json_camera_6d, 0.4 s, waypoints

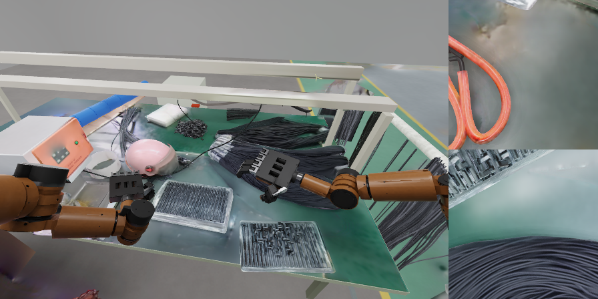R 142 154 813, -4 68 74, 34 70 -63, 111, tips -94 -59 160, -148 -175 145, -124 -197 143, -38 -91 42, -19 -109 35. L -423 217 950, -8 71 70, -85 -42 32, 41, tips -95 77 146, -98 118 150, -73 135 149, -36 90 43, -18 109 35. Base. Head 0 39. Camera 787, 0 -78 -63
{"right": {"position": [0.142, 0.154, 0.813], "rotation": [0.938, -0.229, 0.260, 0.344, 0.699, -0.626], "gripper": 0.111, "thumb": [-0.094, -0.059, 0.160], "index": [-0.148, -0.175, 0.145], "middle": [-0.124, -0.197, 0.143], "ring": [-0.038, -0.091, 0.042], "little": [-0.019, -0.109, 0.035]}, "left": {"position": [-0.423, 0.217, 0.950], "rotation": [-0.521, 0.569, -0.636, -0.850, -0.417, 0.322], "gripper": 0.041, "thumb": [-0.095, 0.077, 0.146], "index": [-0.098, 0.118, 0.150], "middle": [-0.073, 0.135, 0.149], "ring": [-0.036, 0.090, 0.043], "little": [-0.018, 0.109, 0.035]}, "base": [0.000, 0.000, 0.000], "head": [0.001, 0.685]}

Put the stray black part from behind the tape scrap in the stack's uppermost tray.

{"right": {"position": [0.142, 0.154, 0.813], "rotation": [0.938, -0.229, 0.259, 0.344, 0.701, -0.625], "gripper": 0.110, "thumb": [-0.094, -0.059, 0.160], "index": [-0.147, -0.174, 0.146], "middle": [-0.124, -0.197, 0.143], "ring": [-0.038, -0.091, 0.042], "little": [-0.019, -0.109, 0.035]}, "left": {"position": [-0.424, 0.221, 0.954], "rotation": [-0.522, 0.569, -0.636, -0.849, -0.418, 0.323], "gripper": 0.040, "thumb": [-0.095, 0.077, 0.146], "index": [-0.098, 0.118, 0.150], "middle": [-0.074, 0.136, 0.149], "ring": [-0.037, 0.091, 0.043], "little": [-0.018, 0.109, 0.035]}, "base": [0.000, 0.000, -0.001], "head": [0.000, 0.685]}
